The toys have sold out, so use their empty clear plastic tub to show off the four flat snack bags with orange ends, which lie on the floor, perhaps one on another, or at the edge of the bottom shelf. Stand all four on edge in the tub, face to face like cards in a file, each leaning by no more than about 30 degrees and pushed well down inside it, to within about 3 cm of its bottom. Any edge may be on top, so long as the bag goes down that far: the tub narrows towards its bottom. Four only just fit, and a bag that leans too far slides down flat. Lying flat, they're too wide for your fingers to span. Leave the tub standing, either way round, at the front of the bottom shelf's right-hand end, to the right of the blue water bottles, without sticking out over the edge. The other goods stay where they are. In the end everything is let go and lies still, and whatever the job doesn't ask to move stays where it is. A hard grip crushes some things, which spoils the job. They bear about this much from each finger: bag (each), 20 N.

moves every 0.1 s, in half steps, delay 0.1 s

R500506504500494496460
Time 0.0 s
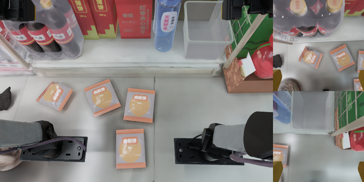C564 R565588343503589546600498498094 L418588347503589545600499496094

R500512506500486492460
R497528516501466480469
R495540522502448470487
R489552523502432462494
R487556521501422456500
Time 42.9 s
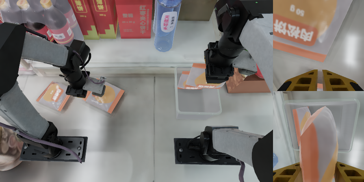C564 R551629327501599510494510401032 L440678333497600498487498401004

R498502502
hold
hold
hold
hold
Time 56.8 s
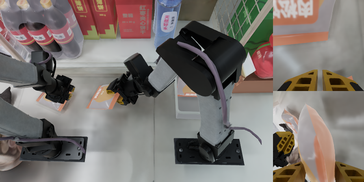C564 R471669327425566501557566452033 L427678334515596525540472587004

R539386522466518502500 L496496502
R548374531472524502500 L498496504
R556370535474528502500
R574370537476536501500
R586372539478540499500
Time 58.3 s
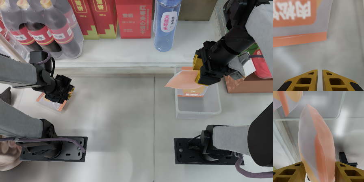C564 R542626322467594493498492400033 L427678335515595526542470586004

R551516487483500483500
R530510494491498489500
R518508499492498496500
R512506501492498498500
R510506501494500498500
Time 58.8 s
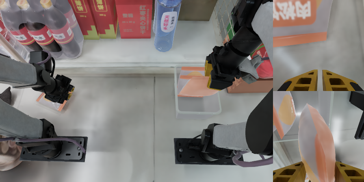C564 R549629319475596487496485401033 L427678335515595526542470586004

R510506503494500500500
R508504502
R506500502
hold
hold
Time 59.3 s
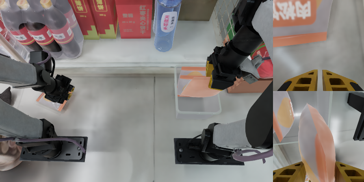C564 R550629319476596484496483402033 L427678335515595526542470586004

hold
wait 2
R500500500496500496500
R502500498494498494500
R508510498489496489500
R510518499485496485500
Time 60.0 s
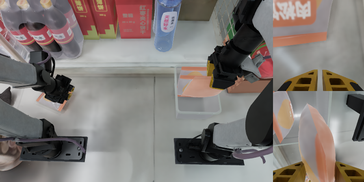C564 R551629319477596482496481402033 L427678335515595526542470586004

R506544502487496487500
R504564504489498491500
R500584502490500495500
R496592492486502497500
R495590490486502497500
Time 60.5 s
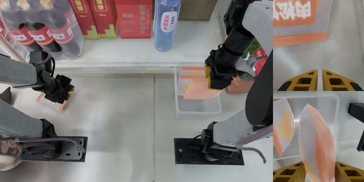C564 R553640323482596477498476403033 L427678335515595526542470586004

R494588492488502497500
R493586492488502499500
R493582490488502499500
R492570494488500499500
R492558498488500499500
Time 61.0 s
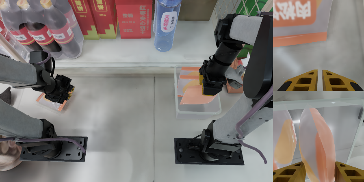C564 R553657325482595474498473404033 L427678335515595526542470586004

R494548504490500497500
R494542508492502498500
R495532510
R495522512
R496512508
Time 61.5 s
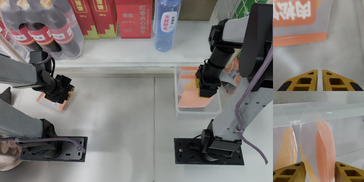C564 R553666327482593468498467405032 L427678335515595526542470586004

R496506504
R496504502
R496506502
R496504502
R496504500
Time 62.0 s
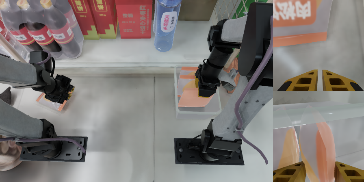C564 R553666327483593469497468405032 L427678335515595526542470586004

R498504498
R498502498
hold
hold
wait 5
R498502498500500500514 L482500505498494498500
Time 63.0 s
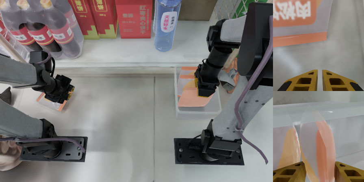C564 R553667328483594469497468405032 L427678335515595526542470586004

R498502498500500500506 L465498510496490496500
R500500496 L419494519498486494500
L382492529502488494500
R502488500 L359500540506502500500
R504476504 L357508549508520506500
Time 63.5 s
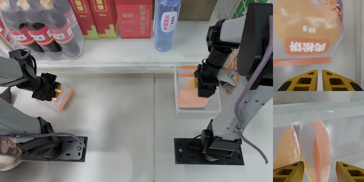C564 R552667328483594469497468405039 L410677337513595527528471591004

R507446514 L387518545504530506500
R512420533504498500500 L414524537502530504500
R500414540512484503500 L457520521500524500500
R484418535516468505500 L483514509500518498500
R457440517517442511500 L500508504500512498500
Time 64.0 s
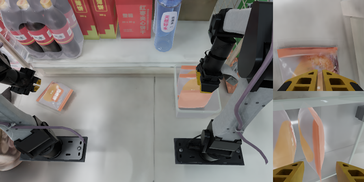C564 R552657328483592464500463407039 L390679344512596527537470588004

R437458508519424515500 L502508502500508498500
R432472500519414519500 L502508502
R434478496519410519500 L502508502
R436486496519408521500 L500506502
R438492498521406521500 L500502502
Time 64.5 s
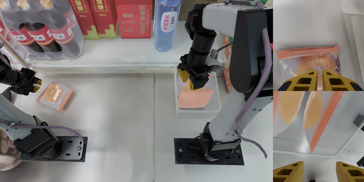C564 R538651328492594466547473416039 L390680344514595526540470587004

R440498502523406521500
R440500504523406519500
R439502508523406519500
R441504510525404518500
R439506516527404518500
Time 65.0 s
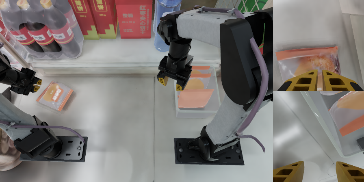C564 R524653328497597475589491456039 L390680345514595527541470586004

R437508518527404516500
R435508522529406514500
R433510522529406512500
R431514522529406510500
R428518524531406510500
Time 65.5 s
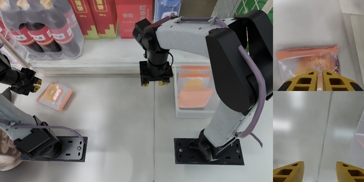C564 R508656332494600494599507514039 L390680345514595526541470586004

R425522521532408506500
R423522521534408504500
R417522521536408502500
R417522521538410502500
R413522519540410500500
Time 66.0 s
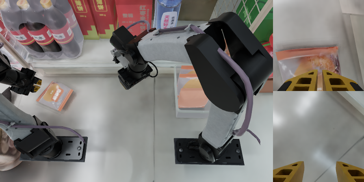C564 R488660338482597513574505567039 L390680345514595526541470586004

R409522516544412501500
R407524512546414499500
R407524508548414497500
R408526502553416493500
R406526502555418493500
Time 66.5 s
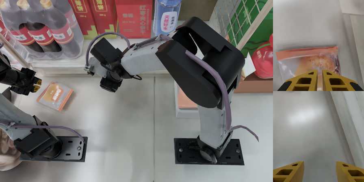C564 R466665341463588529530482594039 L390680345514595526541470586004

R406528496558422494500
R406530494560424494500
R409532486565426492500
R413536479565426490500
R415538473569430490500
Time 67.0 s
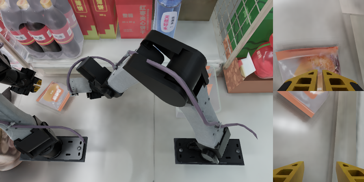C564 R444671339443573538486446583039 L390680345514595526541470586004

R416540469573430492500
R424544461573434492500
R433548456573438492500
R450536465558452494500
R465524476547464493500
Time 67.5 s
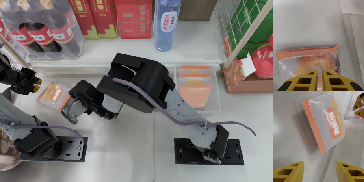C564 R429682330426556538459419541039 L390680345514595526541470586004

R476504495530480496500
R478490505520488499500
R482486507512494503500
R482486507508496502500
R484488507506498502500
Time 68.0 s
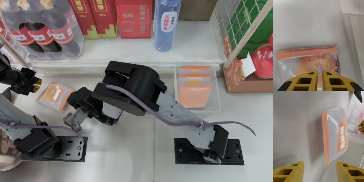C564 R428685328424554537452416524039 L390680345514595526541470586004

R484488507506498502500
R490494503
R496500502
hold
hold
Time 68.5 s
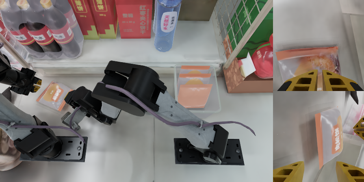C564 R426683328423552537453414521039 L390680345514595526541470586004

hold
hold
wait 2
R496500502502500500515 L500508502
R490500501502502498515 L500514502498504502500
R484498501506502496508 L500534504494508504500
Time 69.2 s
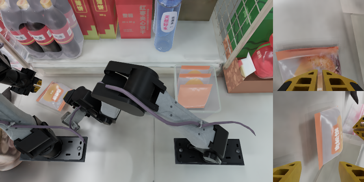C564 R425683329423551537453414521049 L390681344515595526541470586004

R480498503508504494500 L498548508494512506500
R486500503506504496500 L496550506494512508500
R494500504 L498544502494510508500
R502504504 L500534502498510508500
R504504502 L500530504500508506500
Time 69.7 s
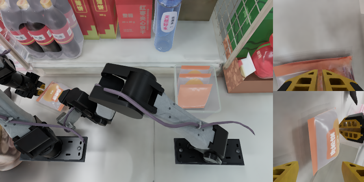C564 R422683329424551540452414519053 L389690344516596522542473587004

R502504502 L502526502500508504500
L504524500498506504500
R492504506 L506518498498506504500
R483502509 L504512498498506504500
R473502516 L506508498498506504500
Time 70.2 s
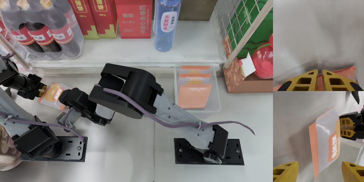C564 R421684329425552541451415519053 L389694345515596522543473586004

R467500520 L506506500498506504500
R463502522 L504506500498506504500
R464502524 L504506498498506504500
R464502524 L506506498498506504500
R467504522 L506504498
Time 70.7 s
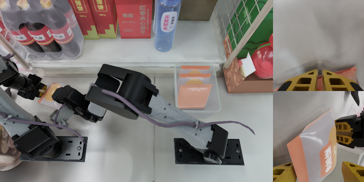C564 R413684332425552541451415519053 L389694345515596522544474586004

R475500519 L506502498
R481498515 L504502496
R489494509 L504502496
R494492508 L504502496
R496492508 L504502496
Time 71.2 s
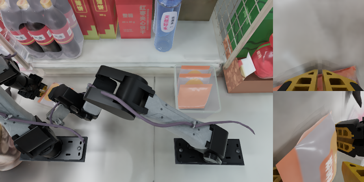C564 R409686334425553540450415519053 L389695345513597521546475585004

R496492506 L504502496
R496492506 L504502496
R496492506 L504502496
R498492506 L504502496
R498492506 L504502496
R500494506 L504502496
R500494506 L504502496
R500494506 L504502496
R498494504 L502502496
R498494500
R498496498
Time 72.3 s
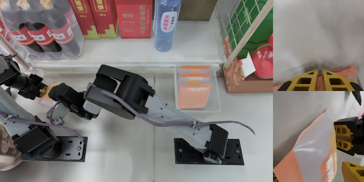C564 R409686335425553541451415519053 L389695345513597521546475585004

R498496498
R498496498
R498496498
R498496498
R498496498
R498496498
R498496498
hold
R498496500500498500495
R498496500500498500495
R496494500500500500494
R498492502500500500494
R496490504500500500494
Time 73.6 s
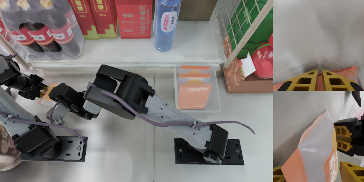C564 R409686335425553540450415519047 L389695345513597521546475585004

R494488504500500502494
R494486504502502502494
R492484506502502502494
R492482506502502502494
R492482506502502502494
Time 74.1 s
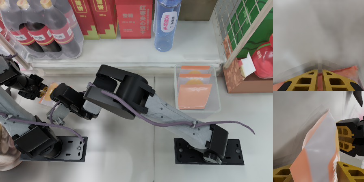C564 R410686334425554540450416519038 L389695345513597521546475585004

R490480505502502504494
R490480507502502504494
R490480507502502504494 L498488504
R490480507502502504494 L496476506
R490478505502502504494 L485442513
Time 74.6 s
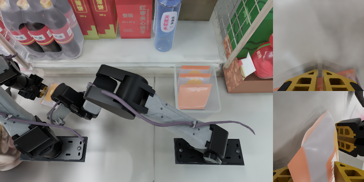C564 R410687334426554540449416519032 L389695345513597521546476585004

R490478505502502504494 L477408519
R490464505502500504495 L443410521500498500500
R494454502500500504507 L410424525500496498500
R514444495486500493500 L396446538514498505500
R533440488475500484500 L403468544523502511500
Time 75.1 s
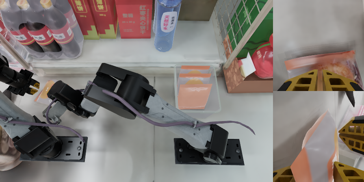C564 R407681335425553540450415519030 L384683343519597512543481588004

R567436482455502477500 L446482533519506509500
R600442476440504472500 L468486528513506509500
R634450472432510468500 L474482528513504509500
R652454467430514466500 L476482527512502507500
R663454460434518468500 L479482523510502507500
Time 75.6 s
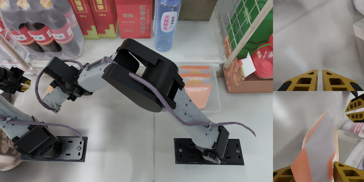C564 R423664334440577524436437543030 L377682345516597517546478586004

R665452456438522470500 L479482523510500507500
R667452456442524470500 L479482523510500507500
R669456456446524473500 L479482523510500505500
R671460456452526473500 L483484517508500504500
R673464452454526473500 L489490511
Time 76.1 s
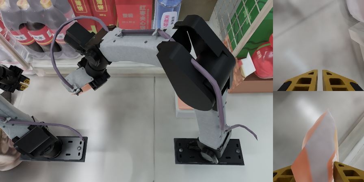C564 R457647331461592503436470571030 L376681347515597519547476585004

R671466450458528473500 L494494504
R671470448459528475500 L496494502
R672476446463530476500 L496494502
R672480442463530476500 L496494502
R674488440468530474500 L498494502
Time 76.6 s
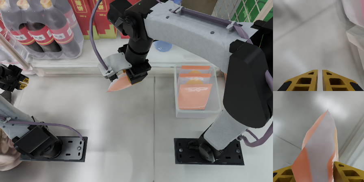C564 R493632327475597492452495588030 L375681347515597520547475585004

R674496440470530474500 L498494502
R676510441474534472500 L498496502
R678520439476536468500
R676534439478538465500
R674546438480538463500
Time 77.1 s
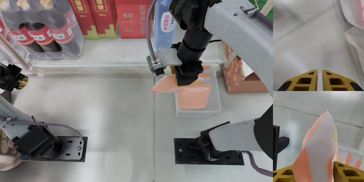C564 R529626320485598488482509598030 L375680348514597521547475585004

R634548444480528469500
R597544446478516475500
R551536453477504485500
R525532459476498493500
R508528462478496497500
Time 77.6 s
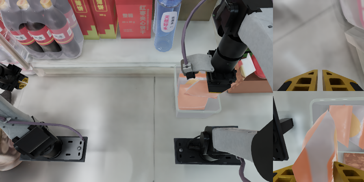C564 R551629317498600490504510599030 L375680348514597521547475585004

R506528462478496499500
R504528462478496499500
R504528462478496499500
R502522470482498499500
R501514482486498499500
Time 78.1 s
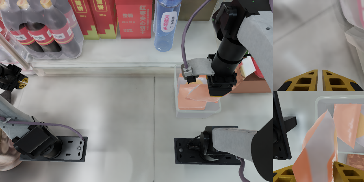C564 R551631314499599486503514599030 L375680348514597521547475585004

R501508490492500500500
R500504494
hold
hold
hold
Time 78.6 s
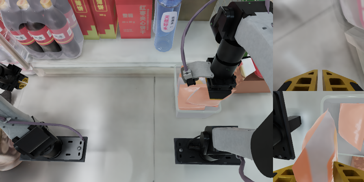C564 R551632312499598481503519598030 L375680348514597521547475585004

hold
R498500494
R497498486
R494496468500502500500
R489492453502504498500
R485492443504506498500
R484494439504506498500
R484496441502508498500
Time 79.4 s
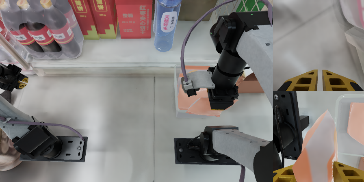C564 R551632302500598479503521598030 L375680348514597521547475585004

R483498445500508498500
R486514469490508499500
R489514489492508502500
R490510499494508502500
R490504505500506504500
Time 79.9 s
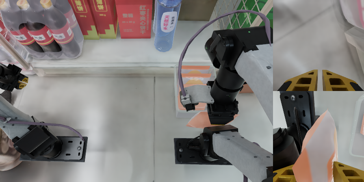C564 R549632293502597476506524597030 L375680348514597521547475585004

R490502505502504504500
R490502505
R490502505
R490502503
R492500502
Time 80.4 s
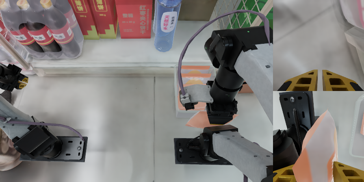C564 R549633294501597476507524597030 L375680348514597521547475585004

R496500502
hold
hold
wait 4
R501498510
R503498518502498500500
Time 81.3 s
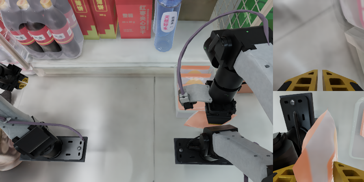C564 R548633294500597476507524597030 L375680348514597521547475585004

R507494547506496500500
R510488571510494501500
R513484587512492501500
R517484589512490501500
R518486567510490499500
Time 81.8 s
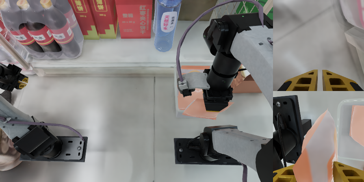C564 R548633305499597477506523597030 L375680348514597521547475585004

R517486551508490498500
R514486529506492496500
R513488521506494496500
R513490515506496496500
R513490513506496496500
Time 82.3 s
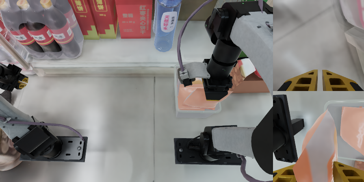C564 R549633311498598478503522597029 L375680348514597521547475585004

R511490513506496496500
R511490513506496496500
R509492511506498496500
R508494506
R504496502
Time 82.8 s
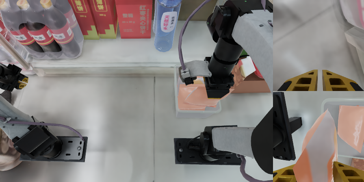C564 R550632313499598480502520598029 L375680348514597521547475585004

hold
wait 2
R500506502
R500516502498500500500
R500542502494500500500
R498566498488500497500
